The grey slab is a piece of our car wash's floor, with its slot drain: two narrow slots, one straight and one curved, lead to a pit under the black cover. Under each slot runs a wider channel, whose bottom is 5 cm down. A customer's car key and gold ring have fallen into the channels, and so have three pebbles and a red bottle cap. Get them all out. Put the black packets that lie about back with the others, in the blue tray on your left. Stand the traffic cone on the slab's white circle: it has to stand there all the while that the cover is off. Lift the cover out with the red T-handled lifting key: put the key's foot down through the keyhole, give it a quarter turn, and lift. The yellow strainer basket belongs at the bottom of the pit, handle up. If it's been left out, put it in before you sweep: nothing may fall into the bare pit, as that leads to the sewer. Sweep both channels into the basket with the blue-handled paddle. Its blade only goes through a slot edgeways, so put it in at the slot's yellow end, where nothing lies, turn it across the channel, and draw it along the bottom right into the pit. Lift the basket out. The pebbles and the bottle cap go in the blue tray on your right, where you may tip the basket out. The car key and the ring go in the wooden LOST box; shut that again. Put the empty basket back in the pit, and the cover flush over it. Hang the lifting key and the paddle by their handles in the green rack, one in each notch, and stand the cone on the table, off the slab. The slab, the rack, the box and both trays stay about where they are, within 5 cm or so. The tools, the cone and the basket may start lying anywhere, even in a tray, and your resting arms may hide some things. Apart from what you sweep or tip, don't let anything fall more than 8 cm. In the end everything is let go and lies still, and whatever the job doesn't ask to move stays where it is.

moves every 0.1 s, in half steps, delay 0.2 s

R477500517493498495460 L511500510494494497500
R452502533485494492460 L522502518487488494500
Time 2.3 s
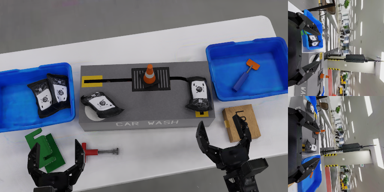C569 R554714322478501598597513522104e594699181 L438715304490510599600501509104e473700161

R441490543485492492460e530538567 L534496526485488492500e478510511
R440490545485492492472e537542585 L536496528485488492500e473516520
R439488541489490490488 L538496526487490494500
R439490541489492492495 L538502528487488494500
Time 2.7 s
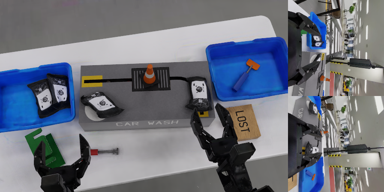C569 R544717329475516595597510524061e596705190 L442717308481523595598498520104e471702163

R441498543485492492500e498538601 L536510530487486492500e494532552
R445494542487492492500e504532606 L536508530487488492500e484532552
R445492544490492488500 L536510528487490494500
R438498545485492490500 L536512530487486492500
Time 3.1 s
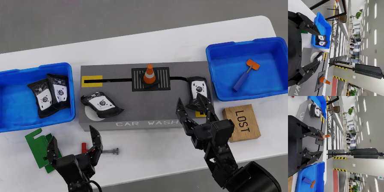C569 R533718337471529591596506528057e595712208 L448721312472535589595497531104e472707172

R443496544487492494500e466516604 L534514528487486492500
R447496544487494492500e471506607 L536518530485488492500e489526573
R446504546486492488500 L536522532483488491500e481524580
R443498544487492492500 L534520532487490494500
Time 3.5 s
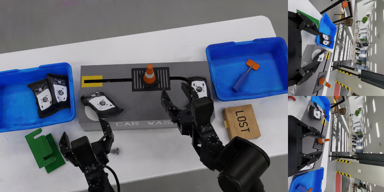C569 R523719343469540586595504532057e589715225 L453724316466545582591496540104e473712184

R451498541487494492500 L537524534483486491500
R456502536487494492500e467482582 L543532533479482489500e481512594
R472498526493498495500e494484562 L530516531489490494500
R494498515 L525516524490494496500
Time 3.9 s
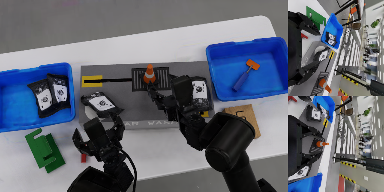C569 R512720351467551580593501537057e579714242 L460730321460558571586496552104e471716199

L523520520489490494500
L525518522489490494500e488498553
Re530494515 L520514517490492496500e487498545
Re537492520 L512508514494496497500
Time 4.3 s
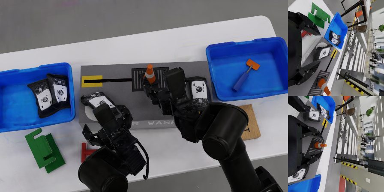C569 R510720353468553579593500537057e579713249 L465734326457565562581498558104e470716211

R503502505 L511506510496498497500
L511508508494496497500
L511508510494496497500e492496525
Re538490518 L512508512496496497500
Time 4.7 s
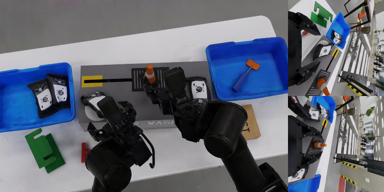C569 R509720354468553579593500537057e583711252 L467737328456569557579499562104e469716218

Re541488521 L509508509496496499500
R506500503 L509506505
L505502505
hold
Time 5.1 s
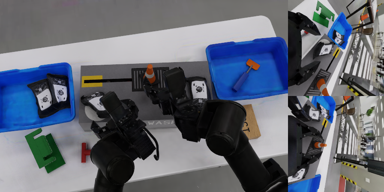C569 R510720354468553579593500537057e586711254 L469738329455571554577500564104e469715221

hold
hold
hold
hold
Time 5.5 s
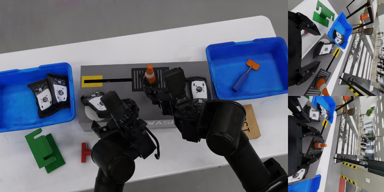C569 R509720353468553579593500537057e586710254 L469738330455571554577500564104e469715222

hold
hold
hold
L498514514498490500500
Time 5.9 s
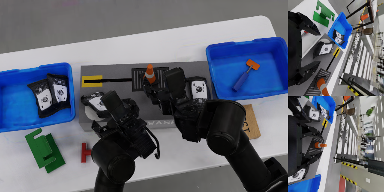C569 R509720353468553579593500537057e587710254 L469738330455571554577500564104e469715222

L494528527498482498500
L495522521500488500500
L492518515
L490520515
L486520514e473496516
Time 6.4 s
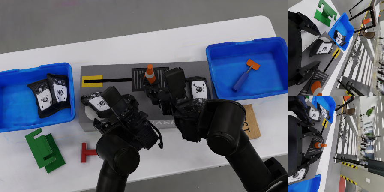C569 R510720353468553579593500537057e587710254 L469742334452572550572499570104e468714226

L484516512498496502500e467494517
L486512510
L491510509
L489510506
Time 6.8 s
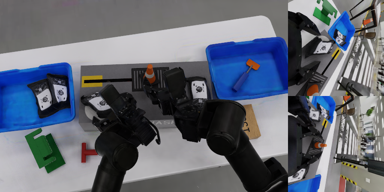C569 R510720353468553579593500537057e587710254 L467746336451572549571500571104e465714229

L489510506
L489510506e472496508
L490506502502500500494e473496506
L494500501502500502494
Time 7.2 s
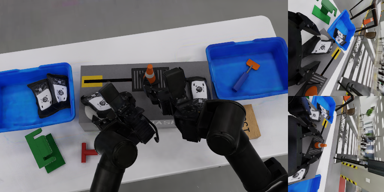C569 R509720353468553579593500537057e587710254 L465748338451573549571500571104e463713230

L498500500500500502488
L498500500500500500488
L498500500500500500488
L498500500500500500488
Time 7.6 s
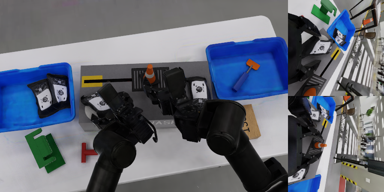C569 R510720353468553579593500537057e587710254 L465749338451572549571500571093e461713230

L498500500500500500488
L498500500500500500488
L498500500500500500488
L500500500500500500488
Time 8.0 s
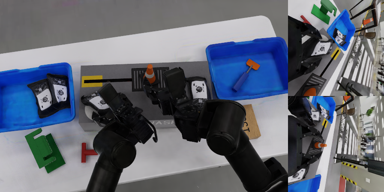C569 R510720353468553579593500537057e587710254 L465749338451572549571500571080e461713230

L500500500500500500488
L500500498500500500488
L500500498500500500488
L500502500498500500494
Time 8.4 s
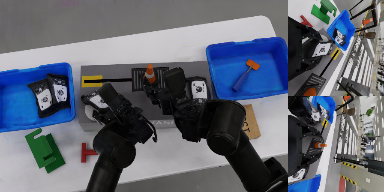C569 R510720353468553579593500537057e587710254 L465748338451572549571500571070e461713230

L500502500498500500494
L500502500500500500494
L500500500500500500504
hold
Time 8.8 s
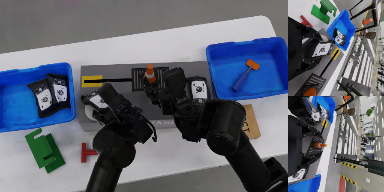C569 R509720353468553579593500537057e587710255 L465748338451572549571500571069e461713231

hold
R495512519 L496472499
R488524539500502500500 L490442500
R492520527 L491446507
R489516521e511488522 L467474507502506498500
R488516526500502500500e512486528 L438492507500514500500
R495522534 L418488509502512502500
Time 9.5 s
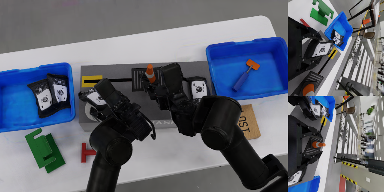C569 R507724359468553579593501537057e586709258 L463742338453573550573500568069e461713231

R491514519 L448488508502506500500e442490497
R494510513 L450490508502508500500e442488497
R492508513 L439492513502514500500
R494510513e509488518 L421492512502512502500
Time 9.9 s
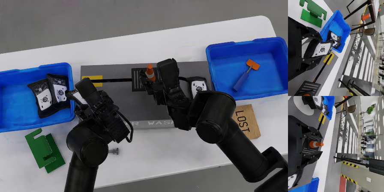C569 R507727364470553579594500535057e587707262 L451741339457573553578500563069e451711230

R495506509e513488518 L446490508504508503500
R499502504500500498494 L446494508502508500500
R498500500500500500494 L438496509500514500500
R498500500500500500488 L418494509502512502500
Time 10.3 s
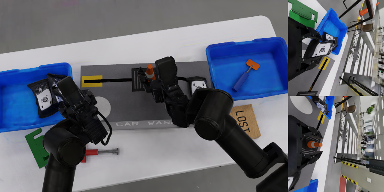C569 R506728366470553579594500535056e588705264 L440741341461572557583500556069e440708228

R498500500500500500488e513492508 L444492507502508500500
R498500500500500500488e515490510 L446496506500508500500
R502500502502500498488 L438498511500512500500
R500500500500500500488 L417498511502512502500
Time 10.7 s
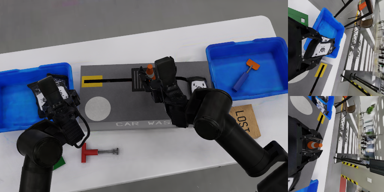C569 R505728366470553579594500535044e589704265 L428741342467573560587500549069e430704226

R498502498500500502488 L444496507502508502500
R498502498500500502488 L444502506500508502500
R500502498500500500488 L442508511500514500500
R500500498500500500488e512490512 L420510508502512502500
